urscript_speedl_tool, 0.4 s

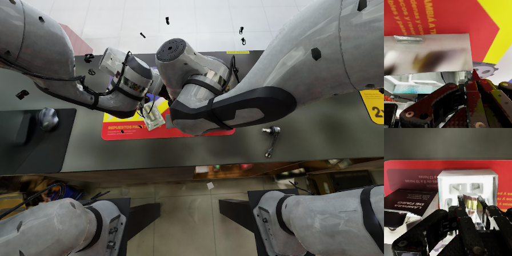R 12 607 284, 14 99 1, -99 14 -5, 21. L -22 647 390, 68 73 4, -6 0 100, 2. Camera 711, 2 93 36, 100 -2 0

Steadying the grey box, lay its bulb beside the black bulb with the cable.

speedl(in_tool([-0.001, 0.001, -0.001, -0.01, 0.00, 0.00]), a=5) # right
rq_move(254) # right
speedl(in_tool([0.000, 0.000, 0.000, 0.00, 0.00, 0.00]), a=5) # left
rq_move(255) # left
